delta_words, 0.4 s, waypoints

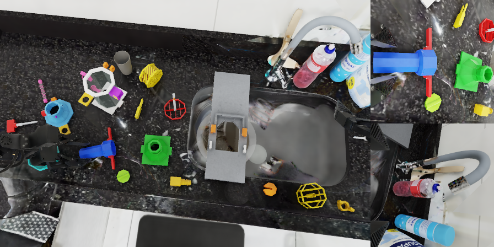R 424 643 271, -11 60 79, 99 2 13, 103. L -312 853 181, 57 81 12, 19 1 -98, 48. Camera 884, 0 95 31, 100 0 0

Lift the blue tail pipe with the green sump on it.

L right 2 down 4 tipaway 0 close 1
